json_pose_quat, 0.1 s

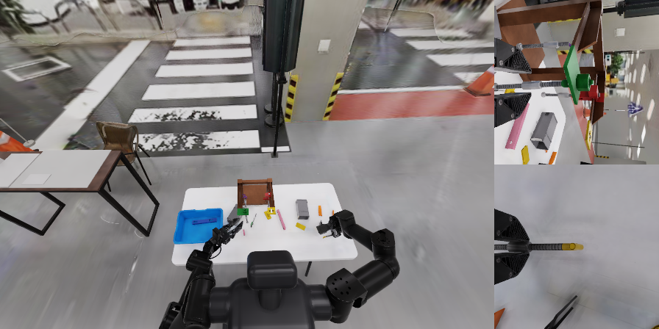R 420 -502 50, 4 -20 -98, 97 24 -1, 13. L 457 116 204, 70 -70 -13, -71 -70 0, 23. Camera -84 47 1376, 65 1 -76, -2 -100 -3
{"right": {"position": [0.420, -0.502, 0.050], "rotation": [0.074, 0.613, 0.784, -0.066], "gripper": 0.013}, "left": {"position": [0.457, 0.116, 0.204], "rotation": [0.253, 0.694, -0.289, 0.609], "gripper": 0.023}}

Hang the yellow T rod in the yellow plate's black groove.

{"right": {"position": [0.424, -0.477, 0.066], "rotation": [0.072, 0.647, 0.759, -0.020], "gripper": 0.000}, "left": {"gripper": 0.024}}
